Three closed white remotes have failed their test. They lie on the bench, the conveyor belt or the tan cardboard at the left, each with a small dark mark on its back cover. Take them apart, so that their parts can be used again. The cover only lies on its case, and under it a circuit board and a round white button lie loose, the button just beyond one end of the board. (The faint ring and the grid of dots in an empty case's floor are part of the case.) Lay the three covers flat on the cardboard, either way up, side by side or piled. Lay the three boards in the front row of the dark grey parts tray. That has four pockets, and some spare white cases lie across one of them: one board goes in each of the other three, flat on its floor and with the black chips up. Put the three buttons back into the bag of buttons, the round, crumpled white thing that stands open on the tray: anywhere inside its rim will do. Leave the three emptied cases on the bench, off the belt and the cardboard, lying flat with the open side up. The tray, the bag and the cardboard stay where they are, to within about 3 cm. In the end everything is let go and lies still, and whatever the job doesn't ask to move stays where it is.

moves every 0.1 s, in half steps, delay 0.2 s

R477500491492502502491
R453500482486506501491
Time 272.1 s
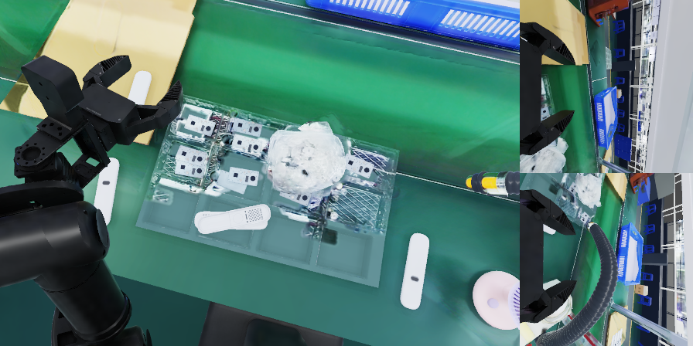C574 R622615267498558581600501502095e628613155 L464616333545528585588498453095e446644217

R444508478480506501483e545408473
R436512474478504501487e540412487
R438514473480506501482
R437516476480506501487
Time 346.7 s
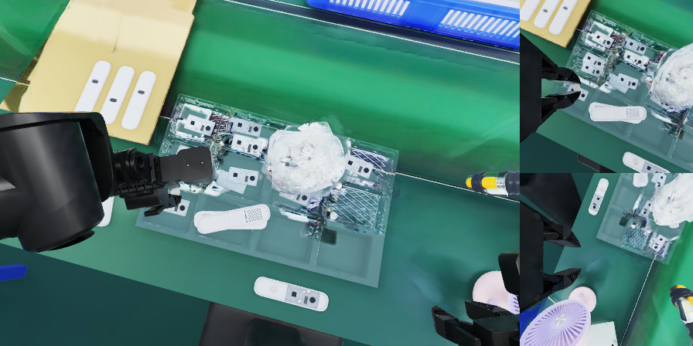C574 R583643235497598517599501514049e648569177 L462658288510599510516508402017e395570245

L568492517505490495490e549472558
L570492517503492495490e550470554
L564490518503492497490
L568492517505490497490
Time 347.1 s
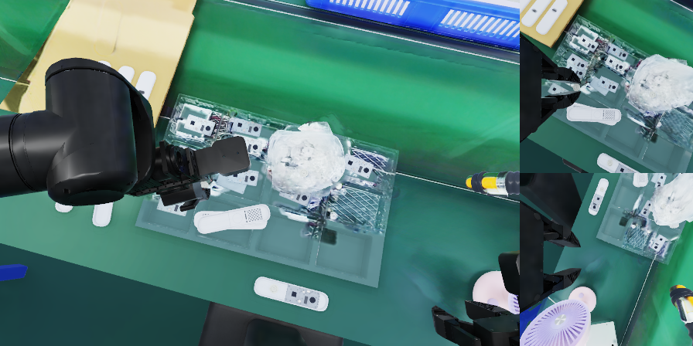C574 R583643235497598517599501514049e648569177 L478656291513598515524511404017e405565259

L568494517505490495490
L567494515503492495490
L569492515505492497490
L571492514505492497490
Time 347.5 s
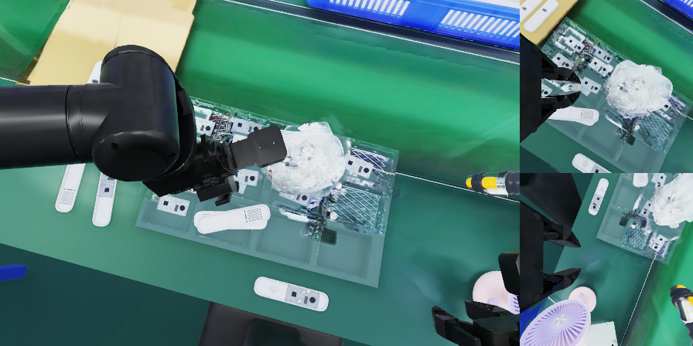C574 R583643235497598517599501514049e648569177 L492654294515597519531513406017e415562269

L569494513503490495490
L567496515503490495490
L567498515505492495490
L541500509503496497490
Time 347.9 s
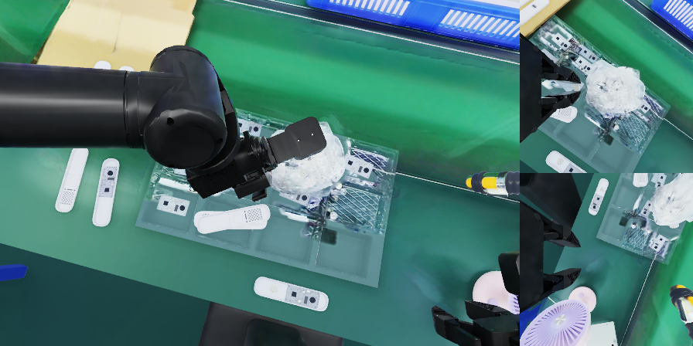C574 R583643235497598517599501514049e648569177 L506652297517596523538515409017e425560275

L534506506501496498490e532492513
L539508509501494498490e538494514
L537508508502494500490
L524506505
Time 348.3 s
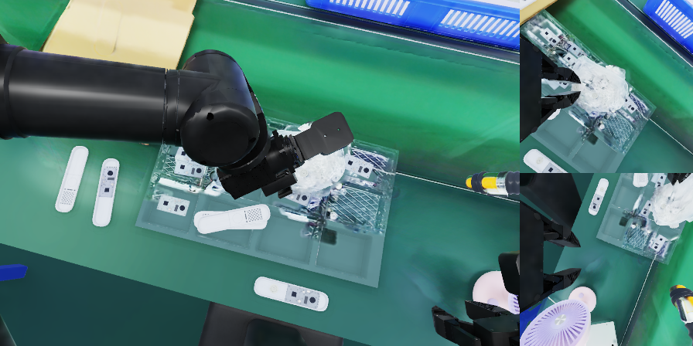C574 R583643235497598517599501514049e648569177 L515652299519595526541516410017e432559279

L513514501502498500490
L509520502
L506522499500498500490
L504518501
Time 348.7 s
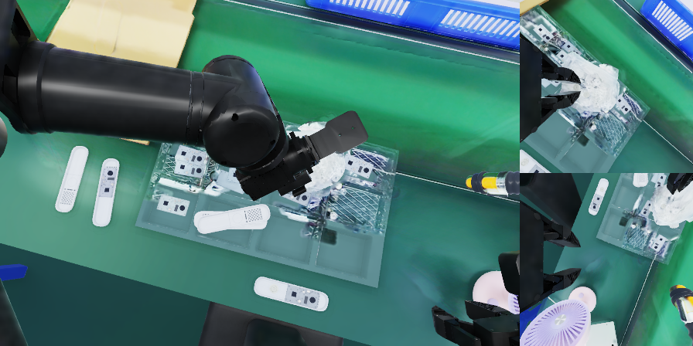C574 R583643235497598517599501514049e648569177 L521653300519594528544517412017e437559281

L505516503
L504516501
L504512501500498500490
L502510500
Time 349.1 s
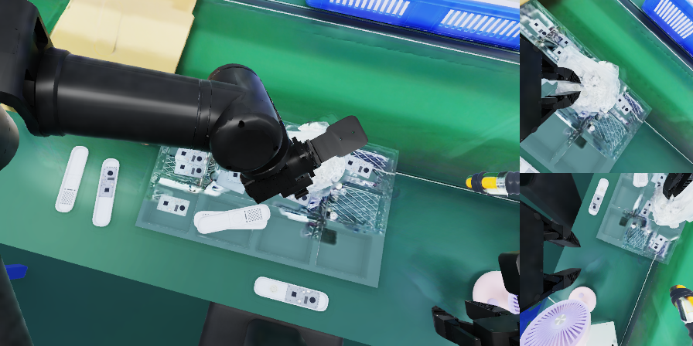C574 R583643235497598517599501514049e648569177 L522657300519594528545517412017e439562281

L500510500
L498508500500500500514
L498504500500500500512
L500502500500500500510
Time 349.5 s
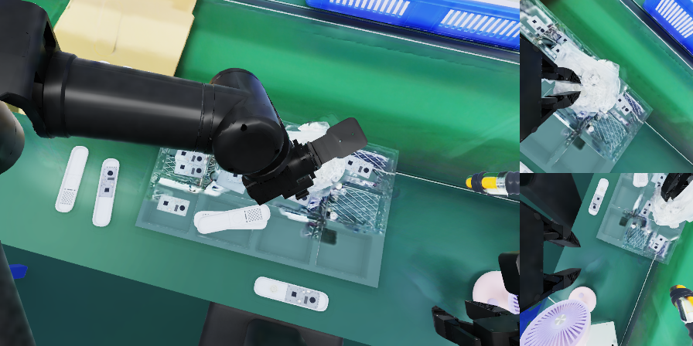C574 R583643235497598517599501514049e648569177 L523659300519594528545517413018e439563282

hold
hold
hold
hold
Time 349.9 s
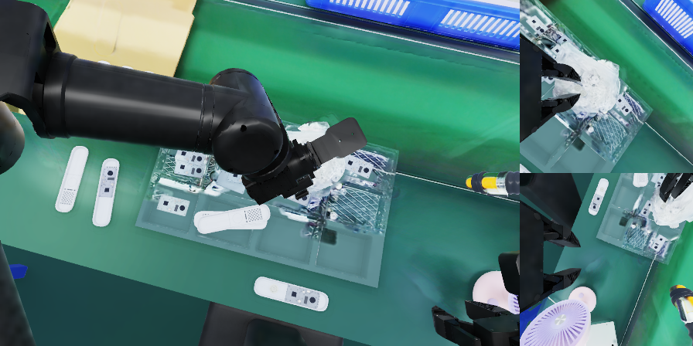C574 R583643235497598517599501514049e648569177 L523659301519594529545517413028e439563282

L496476499498502500500
L489450498499504502500
L470446505499506502500
L451462501497508503500
L437480502497506505508
L434490501499508504508
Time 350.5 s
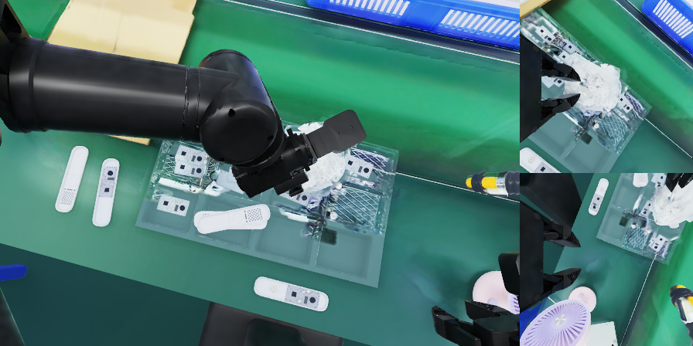C574 R583643235497598517599501514049e648569177 L518652300518595525542516411028e435558280

L432500499497508505514
L433506495495508505510
L434508497497508505514
L432508498497508505510
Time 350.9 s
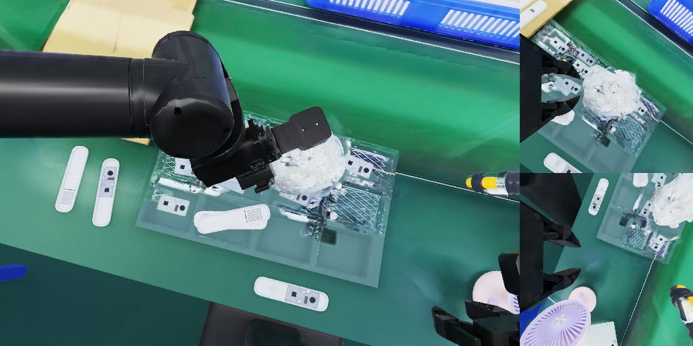C574 R583643235497598517599501514049e648569177 L504651300516596522536515408039e425558275

L433508495495508503514
L433508495495508503511
L434508497497506505515
L434508497497506505511e459500464
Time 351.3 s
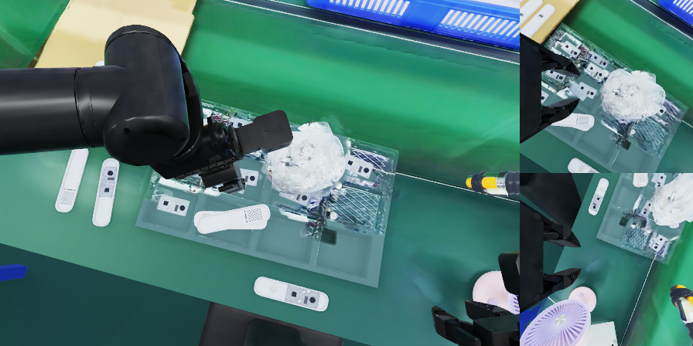C574 R583643235497598517599501514049e648569177 L491653299515597518529513405054e415560269

L433508495495508505514e460500460
L431506496497508505510
L433508495497508505508
L435510493495508505505
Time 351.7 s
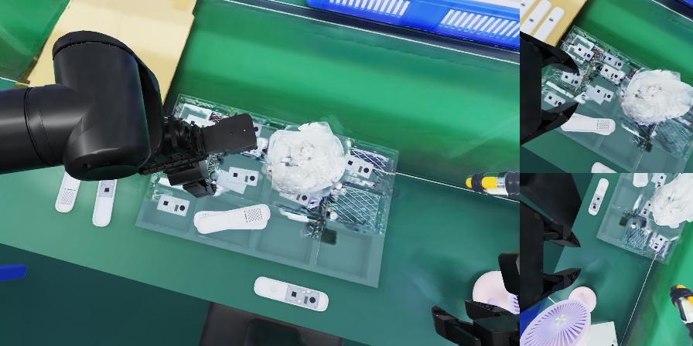C574 R583643235497598517599501514049e648569177 L477655299512598515523512403069e407561261

L433510495495508505500
L433510493495506503500
L435510493497506503500
L437510492497508503500
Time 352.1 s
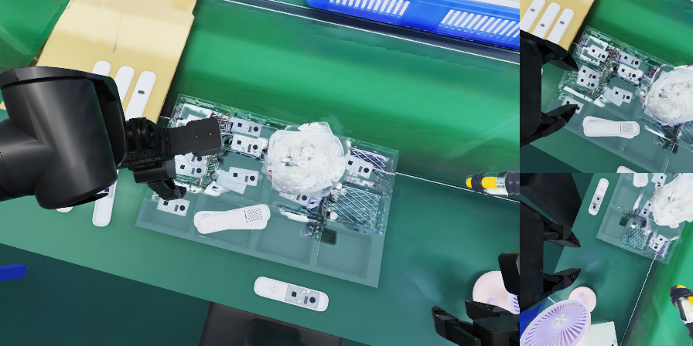C574 R583643235497598517599501514049e648569177 L462656299509599511516509402075e399565251

L437510492495508503500
L437512492495506503500
L437514492495506503500
L433514495495506503500
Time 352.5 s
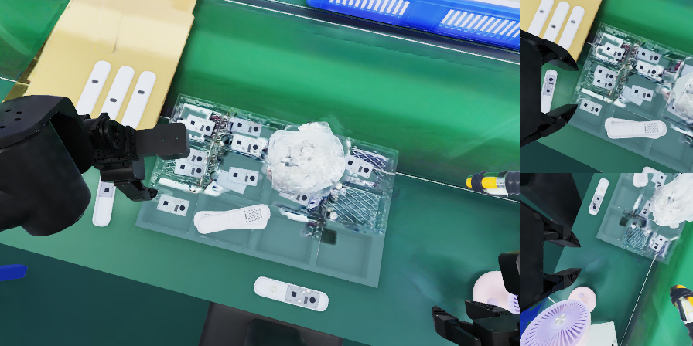C574 R583643235497598517599501514049e648569177 L449658298506599508509507401076e392573238

L431514496495506505500
L432514498497506505500
L458510497e497522468
L463510498496500501500e499520478
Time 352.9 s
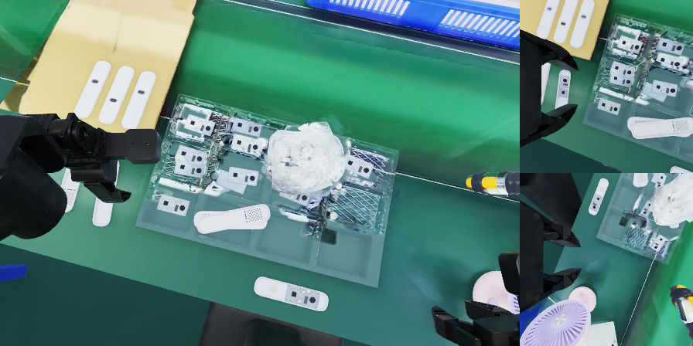C574 R583643235497598517599501514049e648569177 L435661297503600504503504400076e389580227

L463510500497504503500
L459512501
L473508500
L480510501498502500500
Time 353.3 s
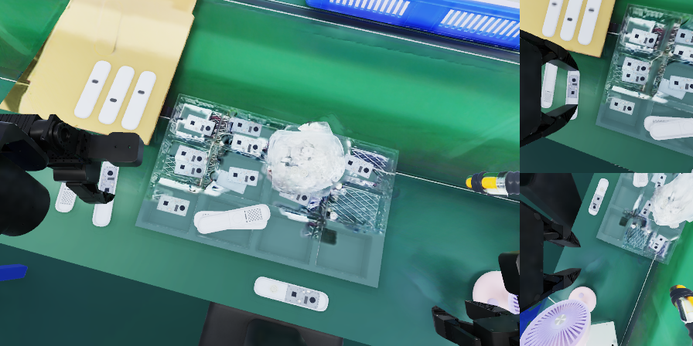C574 R583643235497598517599501514049e648569177 L427663296502600502500502400076e388584222

L482512500
L482512500
L485512499500500502500
L488510501
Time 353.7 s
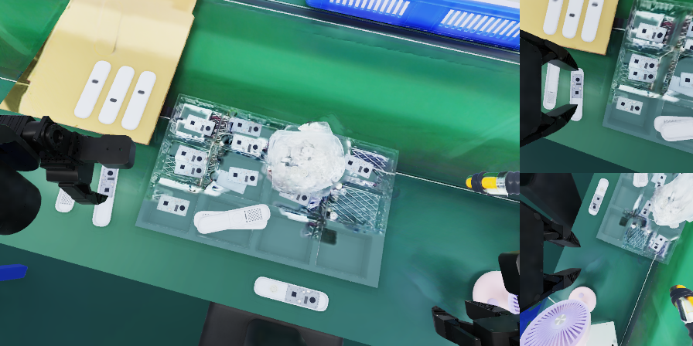C574 R583643235497598517599501514049e648569177 L424665296501600501498501400076e388584220

L487510499498502500500
L487510499
L489510498
L494506499
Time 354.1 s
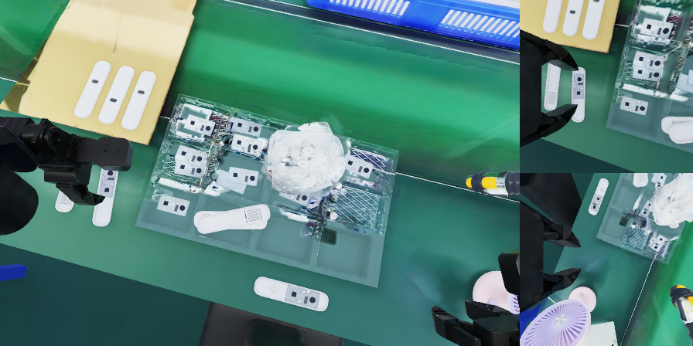C574 R583643235497598517599501514049e648569177 L422667296501600501497501400076e388584220

L496502501
hold
hold
hold
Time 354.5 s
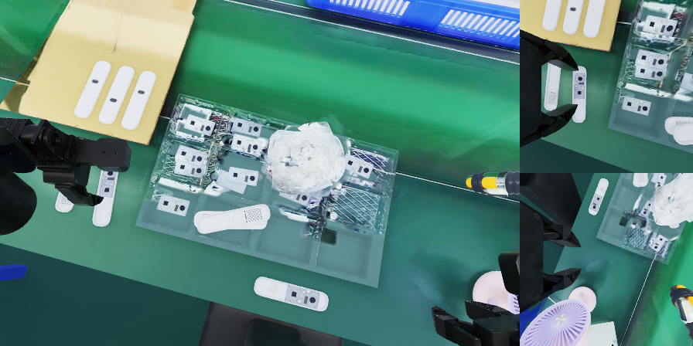C574 R583643235497598517599501514049e648569177 L421668296500600500496500400076e388584220

L499522502
L499542504500500502500
L498540500
L498530499
L498516500498500500475
L500504500498500500475
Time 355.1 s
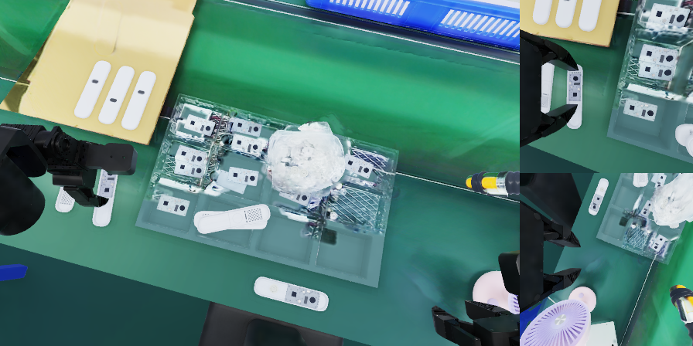C574 R583643235497598517599501514049e648569177 L420674297500600501496501400076e388584222

L500500502500500500480
L499504496500500500487
L499504496500500500487
L499504496500500500487
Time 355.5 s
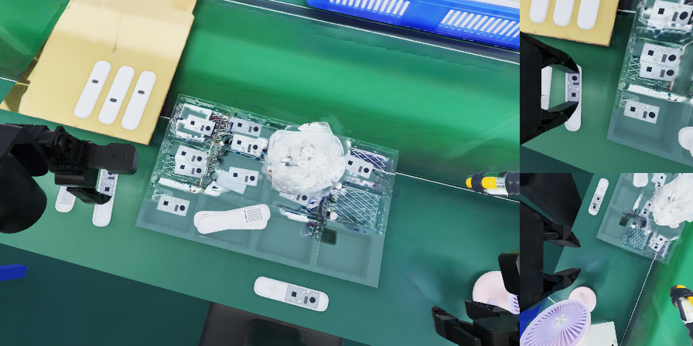C574 R583643235497598517599501514049e648569177 L420675297500600500496500400065e388583224

L499492496
L499480496
L502454500
L502434501
L501454506
L501484506
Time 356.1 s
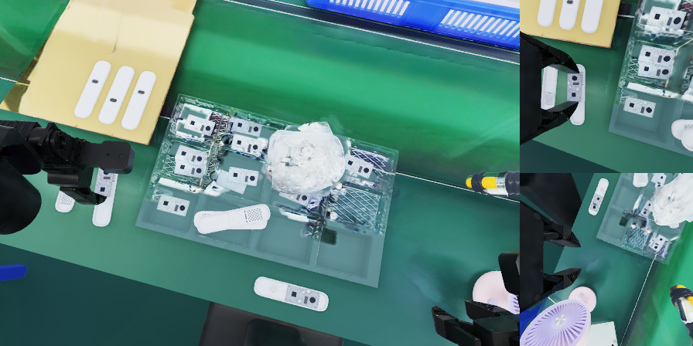C574 R583643235497598517599501514049e648569177 L420671296499600499496499400065e388584221

hold
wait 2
L517484494500510500490
L534470488500522500490
L550474486500530500490
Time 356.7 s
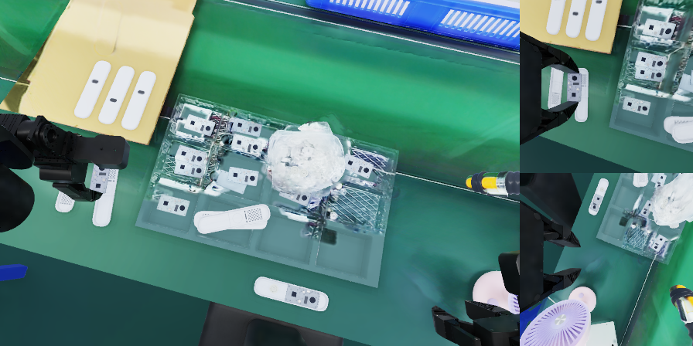C574 R583643235497598517599501514049e648569177 L421665296499600500495500400065e388584220

L559482482500530500490
L565488479500532500490
L565492479500532500490
L564498477500532500490
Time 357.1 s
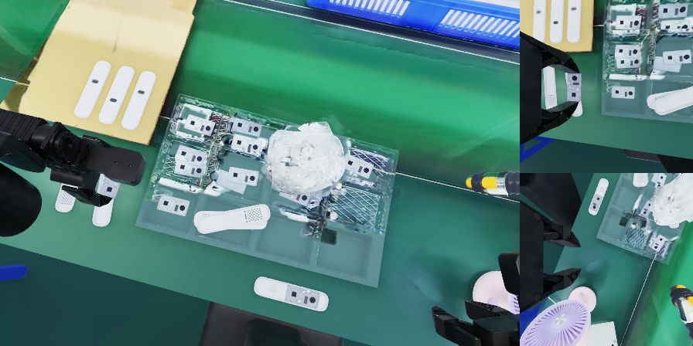C574 R583643235497598517599501514049e648569177 L429661293499600500478500402065e388584220

L566498476500532500490
L566498476500532500490
L565498479500532500490
L564500477500532500490
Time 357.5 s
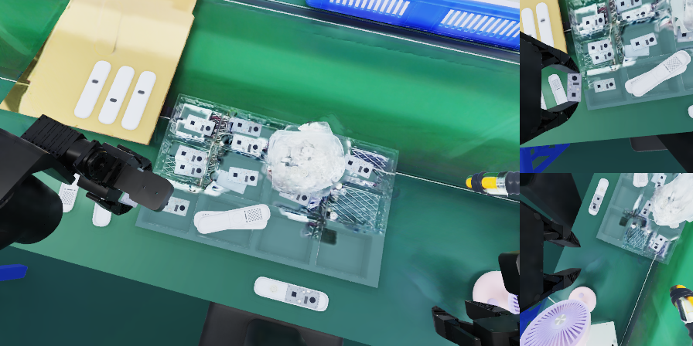C574 R583643235497598517599501514049e648569177 L443659289500600500457500410065e388581224

L566500474500532500490
L566500474498532500490
L566498474498532500490
L564498477500532500490
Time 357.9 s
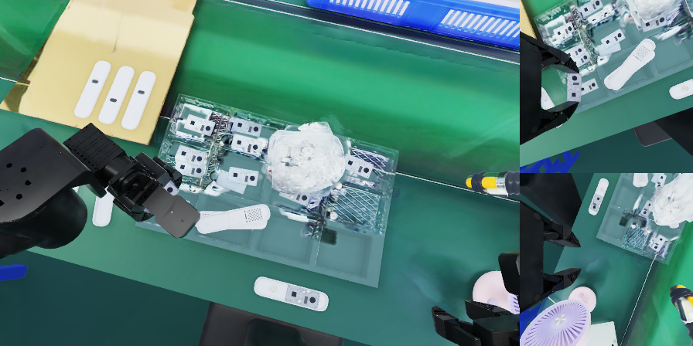C574 R583643235497598517599501514049e648569177 L458659284500600501435501424065e390576234

L564500475500532500490
L564500475498532500490
L564498475498532500490
L564498477500532500490
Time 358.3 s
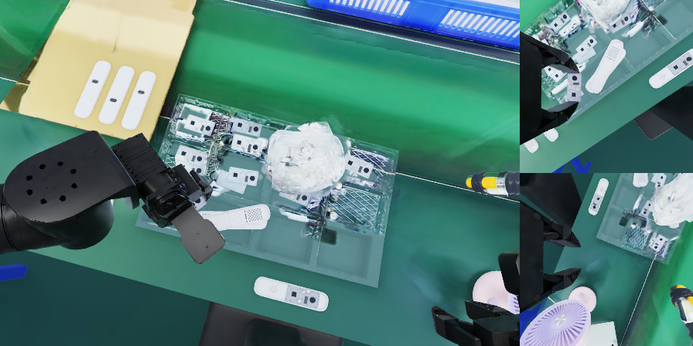C574 R583643235497598517599501514049e648569177 L469659280500600501422501438065e395571245

L564498477500532500490
L564498477500532500490e560464564
L566498476500532500490e566468563
L562498477500532502490
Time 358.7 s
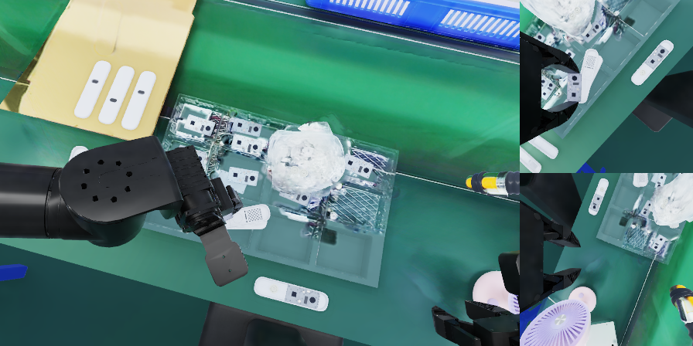C574 R583643235497598517599501514049e648569177 L484658275500600500408500460065e406563260

L565498479500532500490
L565498481500532500490
L565500481500530500490
L565504479500530500490
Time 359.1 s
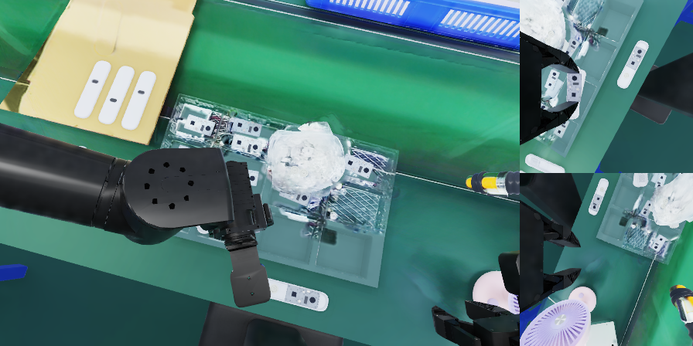C574 R583643235497598517599501514049e648569177 L497658270500600500402500482065e420559271

L565508479500530500490
L561520481500530500490
L556530483500530498490
L533522490500518500490
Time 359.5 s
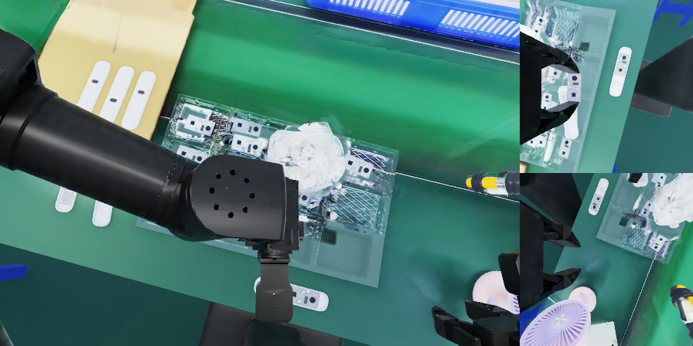C574 R583643235497598517599501514049e648569177 L509658266500600500400500502065e433557279

L516526496500512500490
L512532497500514500490
L507536496498514500490
L506522499500508500490
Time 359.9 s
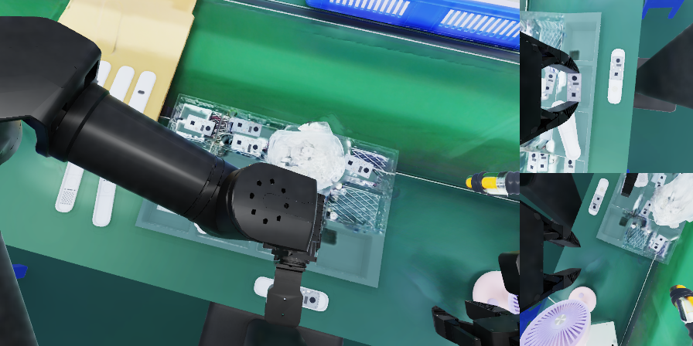C574 R583643235497598517599501514049e648569177 L517664264501600500402501519065e444560282

L502520500
L502520500
L500518500
L500516500
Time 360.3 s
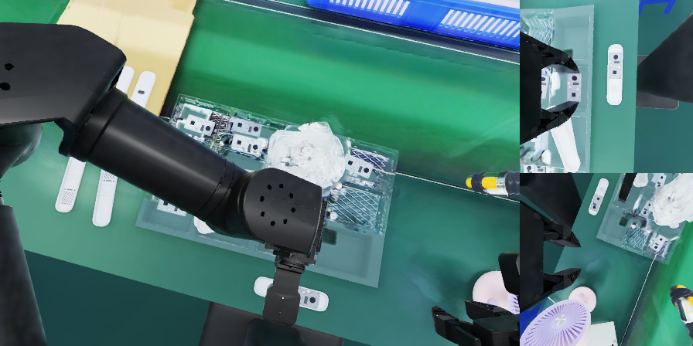C574 R583643235497598517599501514049e648569177 L518669263501600500403501523065e447562283

L500516500
L500516500
L500512502
L500510502
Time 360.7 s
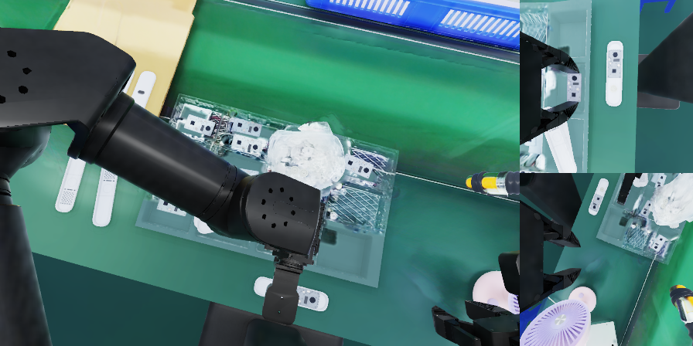C574 R583643235497598517599501514049e648569177 L518672263501600500403501523065e448563284

L500506502500500500514
L500502500500500500505
hold
hold
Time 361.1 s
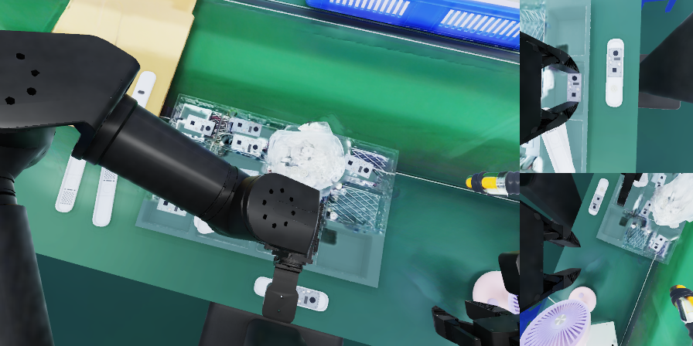C574 R583643235497598517599501514049e648569177 L517673263500600500403500523068e448564284

hold
hold
L502472500
L501442498
L512446474496500501500
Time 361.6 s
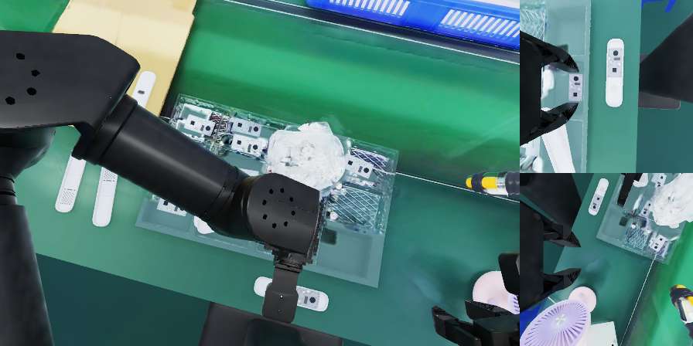C574 R583643235497598517599501514049e648569177 L517673263500600500403500523069e448564284

L519468448492502502500
L521486433490502502506
L521494431490502502506
L512498456494502501505
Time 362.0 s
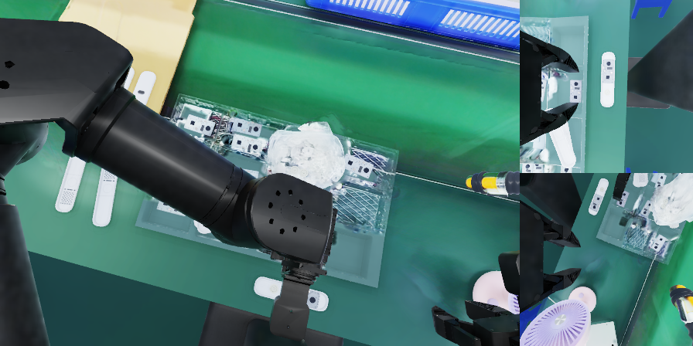C574 R583643235497598517599501514049e648569177 L520665257499600497403500523070e449561284

L510500463494500501500
L511500460
L512500456494502501500
L507500470
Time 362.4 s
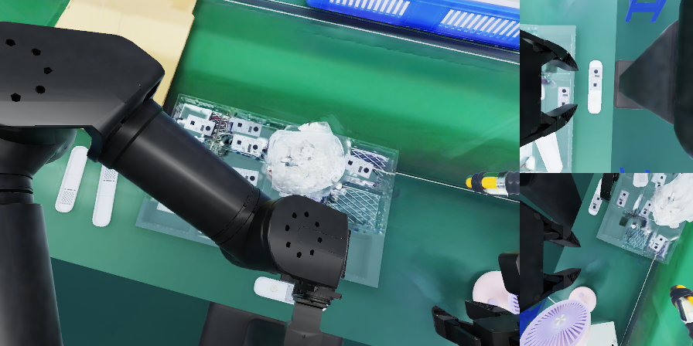C574 R583643235497598517599501514049e648569177 L523664247498600492403500523075e454563285

L505504478
L505508478496500501500
L505508478
L505506486
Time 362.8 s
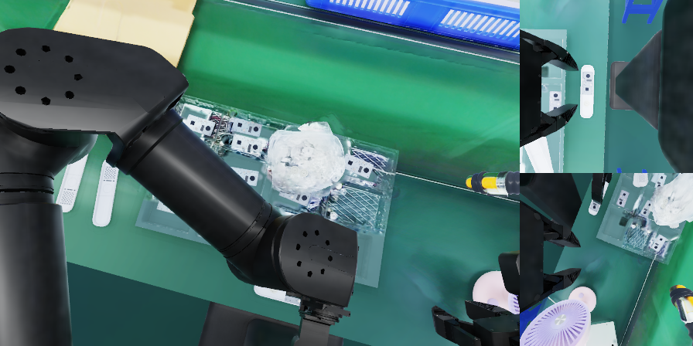C574 R583643235497598517599501514049e648569177 L524665242498599490403500524075e458565285

L506506488498500500500
L505506486
L505506486496500501500
L504504489
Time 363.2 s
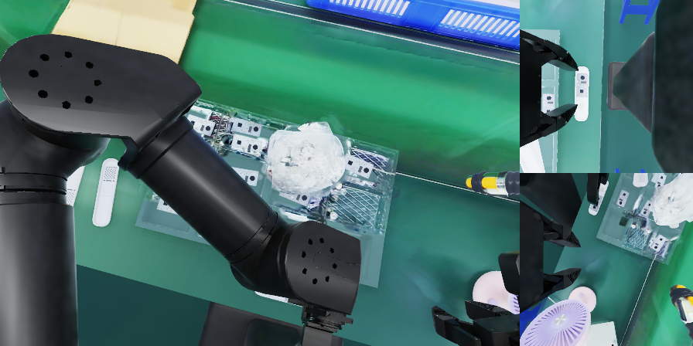C574 R583643235497598517599501514049e648569177 L525666239497599488403500524075e460567285

L503502495
hold
hold
hold
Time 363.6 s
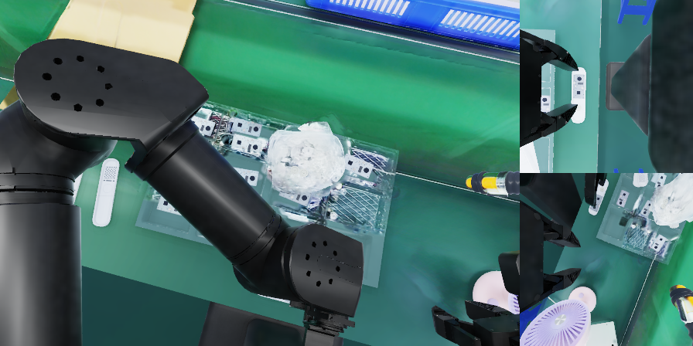C574 R583643235497598517599501514049e648569177 L526667237497599487403500524075e461568285

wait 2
L500522498
L501544498
L497544497
L496534499
L496518501500500500476
L498506500500500500476e494512499
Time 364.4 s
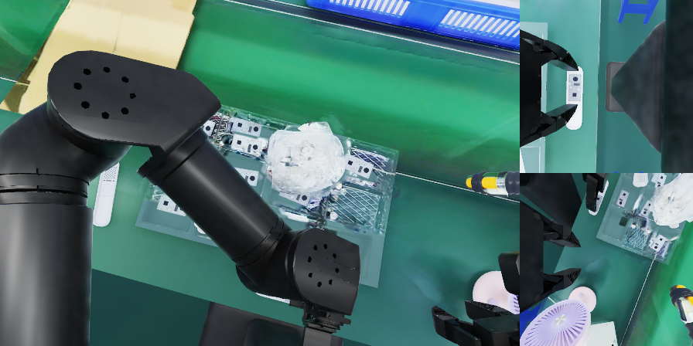C574 R583643235497598517599501514049e648569177 L526673236497599487403500524075e464572285

L500500500500500500481e494510499
L500504500500500500487
L498504500500500500487
L498504500500500500487
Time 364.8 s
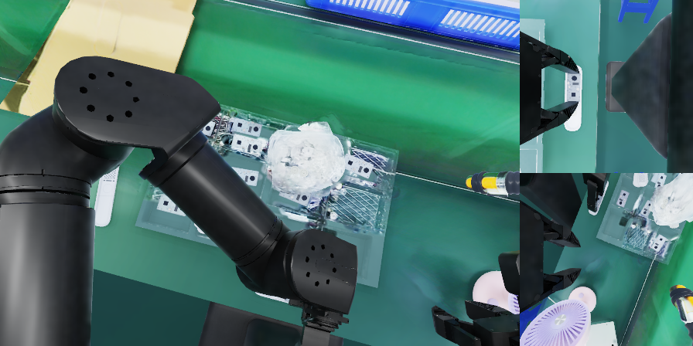C574 R583643235497598517599501514049e648569177 L526675237497599487403500524064e463573285

L498492500
L498480500
L498452500
L499432502
L503454503
L502484501
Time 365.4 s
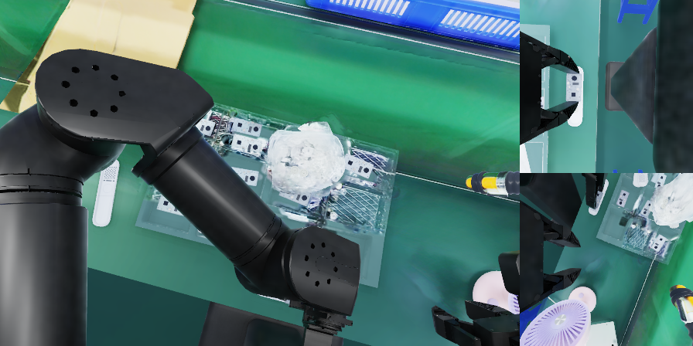C574 R583643235497598517599501514049e648569177 L526671236496599486403500524064e462572285

L496498499
hold
hold
hold
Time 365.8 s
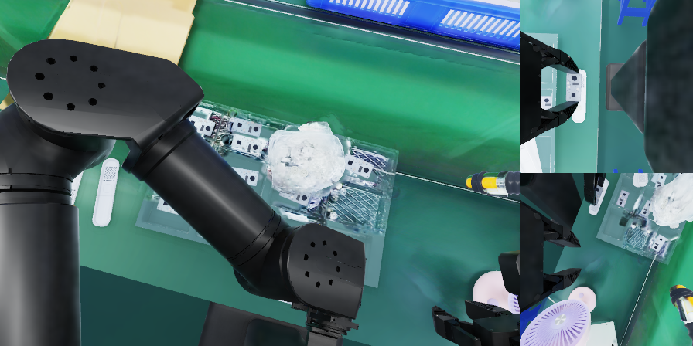C574 R583643235497598517599501514049e648569177 L526665237497599487403500524064e461569285

hold
L514500517
L530498532
L545496545
L548496548
L549498550
L549498550
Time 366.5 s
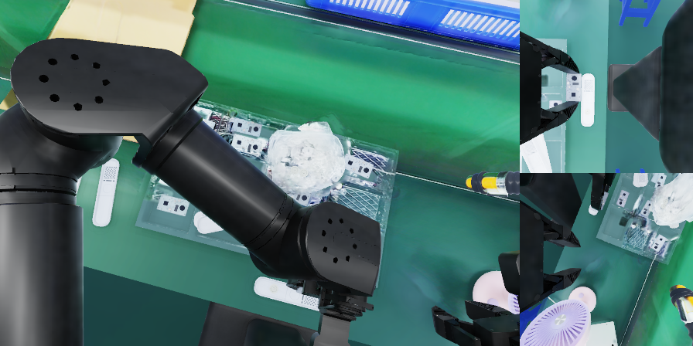C574 R583643235497598517599501514049e648569177 L531665242497599487403500524064e462568285

L548500548
L545504545e520522499
L529504528e510524500
L521514520
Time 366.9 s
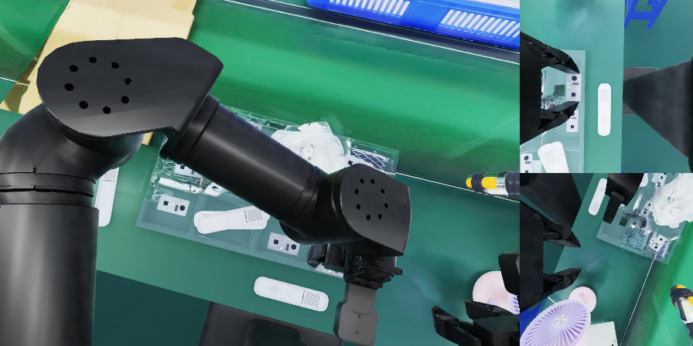C574 R583643235497598517599501514049e648569177 L540664252497599487403500524064e467568285

L521520518
L518522516
L510514508
L505516503e498528499
